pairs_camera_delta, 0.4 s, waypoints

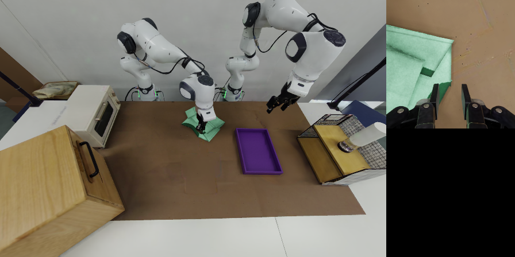R 55 12 871, 1 65 76, -44 68 -58, 30. L 415 -90 714, -5 56 83, -96 19 -19, 80. Camera 799, 4 -58 -82

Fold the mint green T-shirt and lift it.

R: position x=-5 y=+34 z=+39 rotation rx=-1.7 ry=+1.6 rz=-3.4 grip=+1 | L: position x=+46 y=+92 z=+56 rotation rx=-1.3 ry=+5.3 rz=+6.3 grip=-1
